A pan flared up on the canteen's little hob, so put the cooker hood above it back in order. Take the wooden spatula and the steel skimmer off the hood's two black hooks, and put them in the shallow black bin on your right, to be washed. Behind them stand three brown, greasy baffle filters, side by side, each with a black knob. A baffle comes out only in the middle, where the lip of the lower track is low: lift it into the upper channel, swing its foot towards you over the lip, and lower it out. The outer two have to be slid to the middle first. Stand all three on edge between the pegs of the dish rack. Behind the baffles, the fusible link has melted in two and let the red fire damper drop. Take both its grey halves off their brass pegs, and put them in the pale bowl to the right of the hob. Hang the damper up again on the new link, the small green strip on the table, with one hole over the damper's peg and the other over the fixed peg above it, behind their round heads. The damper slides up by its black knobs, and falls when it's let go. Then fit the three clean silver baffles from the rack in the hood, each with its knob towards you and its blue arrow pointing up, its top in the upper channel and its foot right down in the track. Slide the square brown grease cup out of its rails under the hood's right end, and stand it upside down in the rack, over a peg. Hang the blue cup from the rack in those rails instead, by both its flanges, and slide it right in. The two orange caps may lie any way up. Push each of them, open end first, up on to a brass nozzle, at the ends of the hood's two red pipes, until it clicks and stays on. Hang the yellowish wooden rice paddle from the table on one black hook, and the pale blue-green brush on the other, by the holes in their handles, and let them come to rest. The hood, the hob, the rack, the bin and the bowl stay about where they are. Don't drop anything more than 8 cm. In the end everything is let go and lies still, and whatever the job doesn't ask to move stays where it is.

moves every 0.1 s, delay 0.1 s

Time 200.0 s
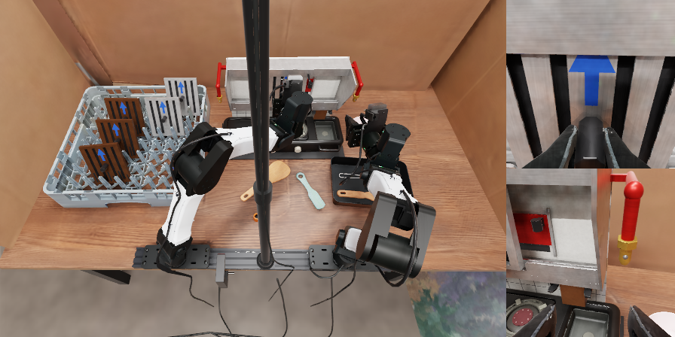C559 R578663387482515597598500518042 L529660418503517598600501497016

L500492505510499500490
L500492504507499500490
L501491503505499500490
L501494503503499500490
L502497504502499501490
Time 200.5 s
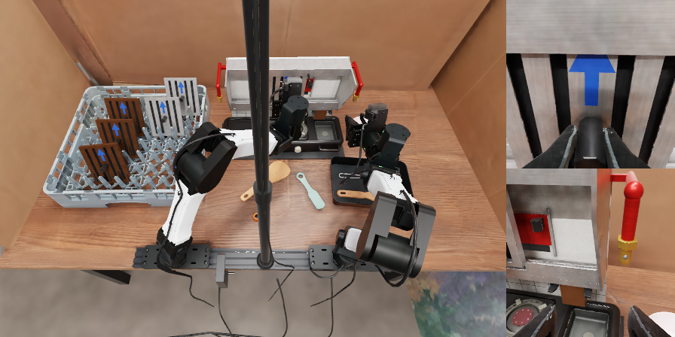C559 R578663387482515597598500518042 L529660419503511599600501496016

L503500504501499501490
L503499504
L503499504
L503499504
L503499504
L503498504
L503499504
L503498504
L503498504
L503498503
L503498502
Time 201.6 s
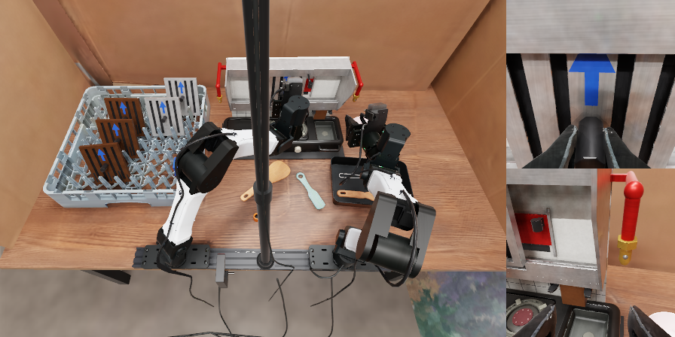C559 R578663387482515597598500518042 L529661419501510599600503498016

L504498501
L503498501
L503498501
L503498500
L503512500498502502490
L502525500496502505490
L502538500494503508490
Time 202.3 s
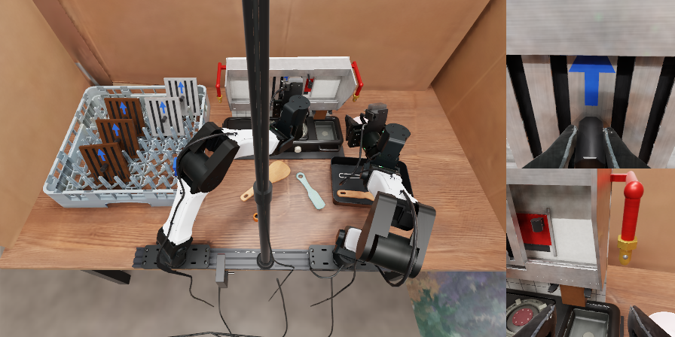C559 R578663387482515597598500518042 L529661420501510600600502499016

L502551499492503511490
L502551499493503509490
L500546498495503508490
L499545498494503507490
L497545498492503507490
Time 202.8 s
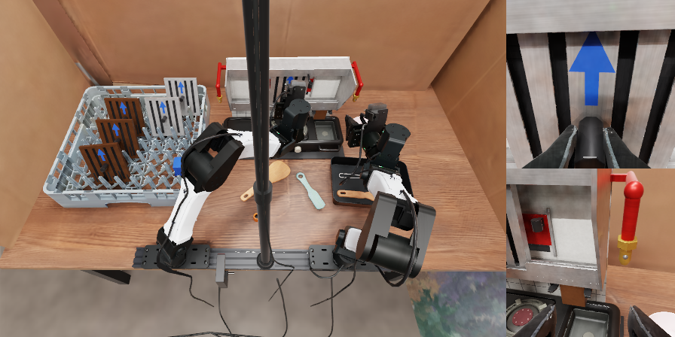C559 R578663387482515597598500518042 L531663420502508600600505497016

L500552493488504508490
L504560487485505509490
L504559487485505508490
L502556489486505509490
L502556489487505510490
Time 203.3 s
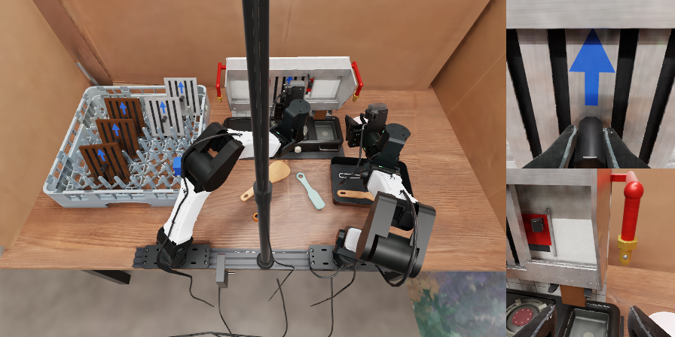C559 R578663387482515597598500518042 L531664420502509600600502498016

L503555489488505511490
L500540492491504508490
L498526495494503505490
L495511498498501502490
L493497500501500499490
L494499500
L494500499
L494500498
L494500498
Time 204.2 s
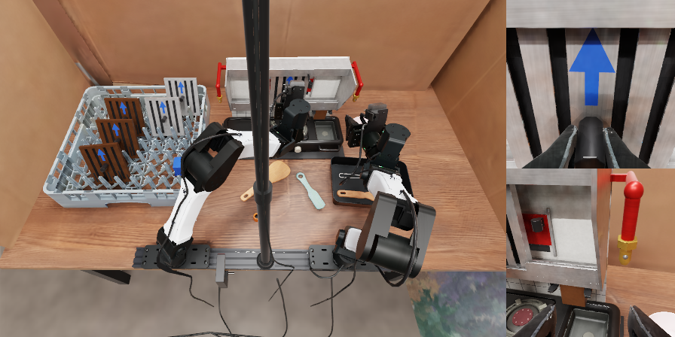C559 R578663387482515597598500518042 L531664420503509600600502497016

L494500498
L494500498
L494500498
L494500498
L494500499
L495500499
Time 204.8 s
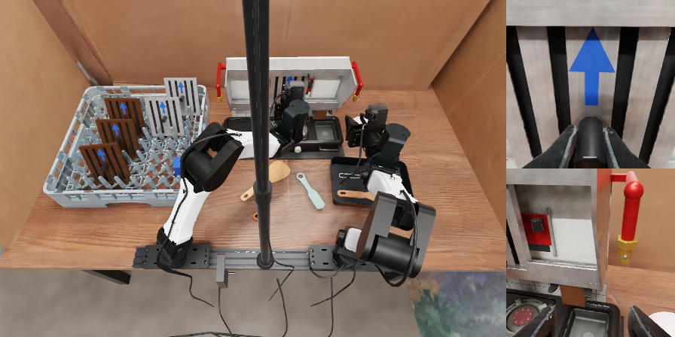C559 R578663387482515597598500518042 L531664420503508600600502496016

L496500500
L497500500
L498500501
L498500501
hold
L499500500500499500528
L499500500500500500528
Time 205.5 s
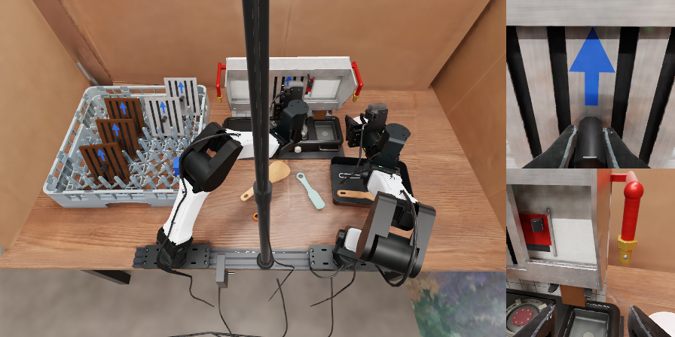C559 R578663387482515597598500518042 L530664420503509600600502497020

L500500500500500500520
hold
L502502499
L502502499
L501502499
L502502499
L501500490
L501498480500500499500
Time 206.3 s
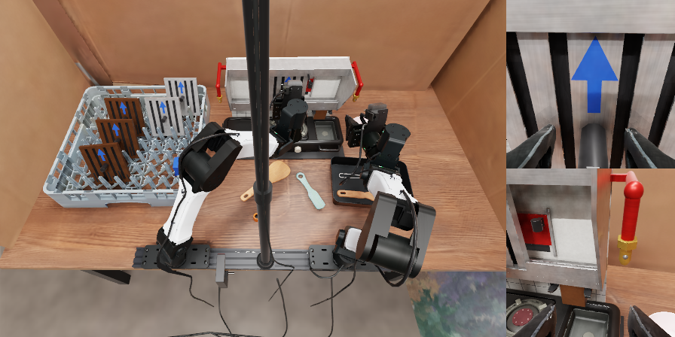C559 R579663387482515597598500518042 L530663420503508600600501497043

L500495469
L503491460
L499491473496505498500
L492494490490510500500
R488503508499502501500 L491482501488514497493
